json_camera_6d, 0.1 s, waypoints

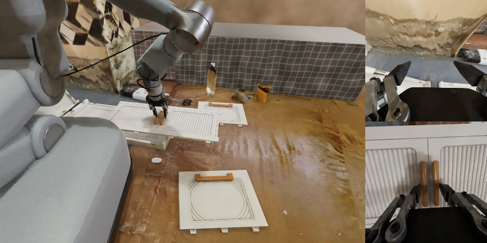R -113 -25 1018, 11 72 69, 98 5 -21, 47. L -696 -321 1188, 12 0 99, 99 11 -12, 101. Camera 666, 0 -81 -58
{"right": {"position": [-0.113, -0.025, 1.018], "rotation": [0.191, -0.693, 0.695, 0.976, 0.054, -0.213], "gripper": 0.047}, "left": {"position": [-0.696, -0.321, 1.188], "rotation": [0.108, -0.994, -0.015, 0.987, 0.109, -0.117], "gripper": 0.101}}

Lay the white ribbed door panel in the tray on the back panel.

{"right": {"position": [-0.137, -0.030, 1.023], "rotation": [0.137, -0.699, 0.702, 0.986, 0.031, -0.161], "gripper": 0.031}, "left": {"position": [-0.696, -0.321, 1.188], "rotation": [0.108, -0.994, -0.015, 0.987, 0.109, -0.117], "gripper": 0.101}}
